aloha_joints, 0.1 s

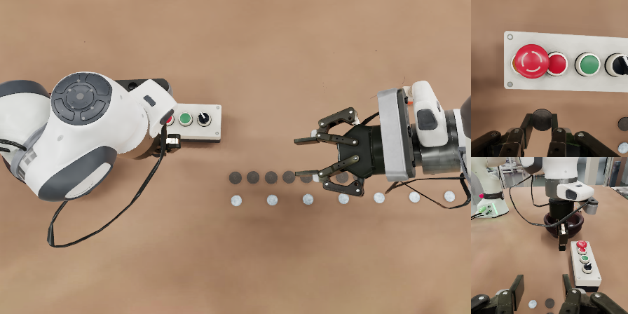R joints 16 -10 -5 -149 77 117 -132, 389 -232 249, -3 89 -46, 100 3 0, 50. L joints -52 28 2 -110 -5 141 -47, 428 36 87, 3 -9 -100, 4 -100 9, 26. Camera 267 -113 892, 18 -2 -98, 2 -100 2
[-0.903, 0.495, 0.031, -1.912, -0.083, 2.465, -0.826, 0.30, 0.288, -0.173, -0.080, -2.595, 1.350, 2.045, -2.301, 0.57]

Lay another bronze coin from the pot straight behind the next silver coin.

[-0.731, 0.312, -0.119, -2.115, -0.394, 2.638, -0.519, 0.00, 0.274, -0.119, -0.106, -2.581, 1.427, 1.946, -2.380, 0.57]
